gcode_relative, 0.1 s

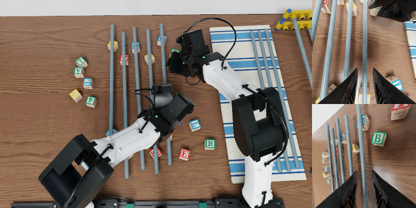R 484 -28 78, 41 44 -80, 0 -87 -49, 31. L 322 -4 80, 58 -7 -81, 4 -99 12, 31. Camera 17 31 925, 35 0 -94, -1 -100 0

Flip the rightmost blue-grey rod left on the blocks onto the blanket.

T1 G91 G1 X-0.3 Y-0.2 Z-0.3 A0.0 B0.0 C0.0 S30.8
